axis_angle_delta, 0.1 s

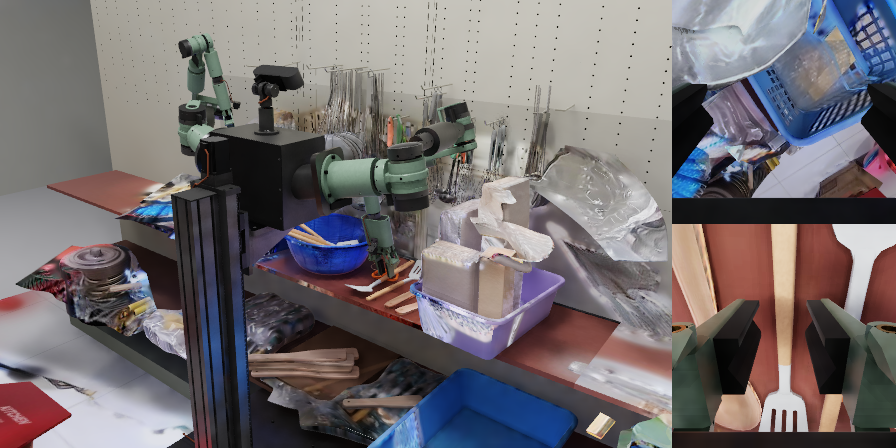R 320 -146 71, 16 -14 -98, 7 99 -13, 26. L 274 521 447, 23 -5 -97, -62 -78 -11, 75. Camera -1126 -1151 875, 72 61 -34, 64 -76 0

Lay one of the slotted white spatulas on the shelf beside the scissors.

right position: -2.6 0.0 5.2; rotation: 0.14 0.11 -0.98 0.4; gripper: 2.7
left position: 0.0 0.0 0.0
